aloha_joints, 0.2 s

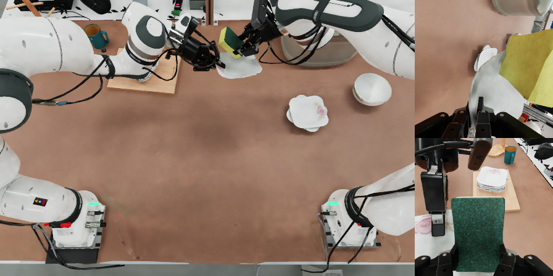R joints 35 7 -5 -115 57 140 -89, 539 -93 319, 12 69 -71, 98 -18 -1, 54. L joints -12 22 -32 -107 -62 139 -1, 470 -35 291, -13 -82 -56, 19 -57 80, 10. Camera -92 7 1032, 36 1 -93, 0 -100 -1
[-0.209, 0.377, -0.552, -1.871, -1.074, 2.427, -0.023, 0.12, 0.613, 0.127, -0.082, -2.013, 1.002, 2.437, -1.550, 0.61]

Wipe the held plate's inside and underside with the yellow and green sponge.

[-0.214, 0.364, -0.544, -1.882, -1.095, 2.418, -0.009, 0.00, 0.588, 0.140, -0.102, -1.958, 0.968, 2.377, -1.550, 0.15]
